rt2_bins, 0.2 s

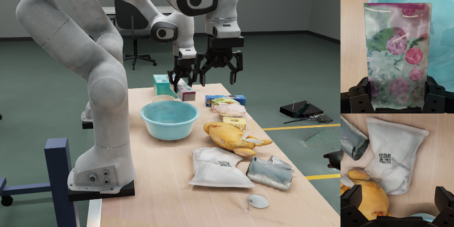R 335 -248 336, 2 2 -100, -100 2 -2, 85. L 309 163 173, 1 0 -100, -99 -14 -1, 51. Camera 36 -1167 658, 15 90 -41, 99 -16 1

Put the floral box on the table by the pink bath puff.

0 128 128 128 128 128 128 0 142 147 128 128 129 131 222
